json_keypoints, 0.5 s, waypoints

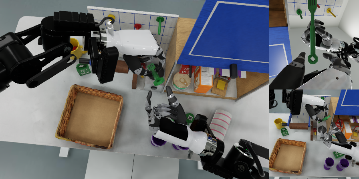R 343 -44 281, 88 38 29, -36 92 -14, 35, tips -3 137 201, -2 176 212, -19 118 166, -41 124 160, -62 131 156. L 401 -30 255, -37 -55 -75, 53 -79 31, 12, tips 13 124 200, 15 158 215, 27 115 170, 49 119 164, 70 124 158. Camera 176 0 757, 32 3 -95, 13 -99 1
{"right": {"points": [238.0, -89.7, 246.5, 353.2, -69.2, 284.9, 333.3, -18.2, 277.3], "thumb": [-3.3, 137.5, 201.4], "index": [-2.3, 175.8, 211.6], "middle": [-19.5, 118.1, 166.2], "ring": [-41.2, 123.5, 160.3], "little": [-62.5, 131.1, 156.0]}, "left": {"points": [445.5, 36.0, 345.1, 409.1, -42.5, 260.4, 392.1, -17.3, 250.4], "thumb": [13.3, 123.9, 199.6], "index": [14.6, 157.7, 214.6], "middle": [26.9, 115.3, 169.8], "ring": [48.7, 119.5, 163.8], "little": [70.2, 124.4, 157.7]}}

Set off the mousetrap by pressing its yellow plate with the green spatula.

{"right": {"points": [267.2, -76.1, 259.2, 382.5, -55.4, 296.3, 363.9, -6.3, 289.2], "thumb": [-3.3, 137.4, 201.5], "index": [-2.3, 175.9, 211.6]}, "left": {"points": [445.7, 35.8, 344.1, 406.0, -38.0, 257.7, 395.4, -22.3, 251.5], "thumb": [13.3, 123.8, 199.7], "index": [14.6, 157.7, 214.7]}}
